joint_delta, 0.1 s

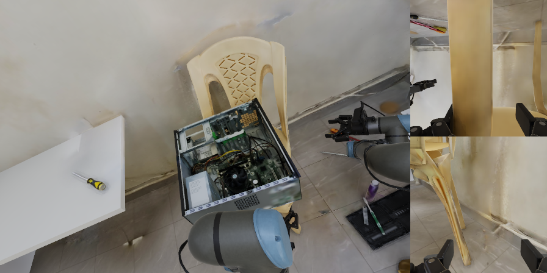R joints -105 -148 -82 -3 158 -51, 760 -318 338, 48 83 -28, 87 -50 0, 88. L joints -98 -115 -150 -100 -81 -5, 438 -3 294, 96 -27 -13, 25 96 -9, 77. Camera -2 -10 1349, 66 24 -71, -5 -93 -35

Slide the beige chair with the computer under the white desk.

L541511484503545505499
